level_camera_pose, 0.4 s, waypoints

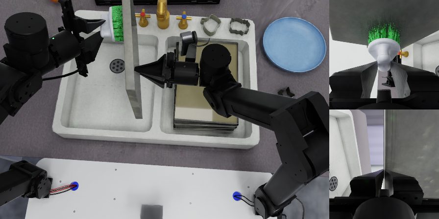R -58 624 307, -100 1 10, -1 -100 2, 2. L -137 541 372, 59 38 71, 1 88 -48, 23. Camera 816, 1 95 31, 100 -1 0
R486656327400501510499400502002 L466635343559538571501588452023

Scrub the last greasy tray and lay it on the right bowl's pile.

R486656327401501510499400501000 L468633344558535573503589455000
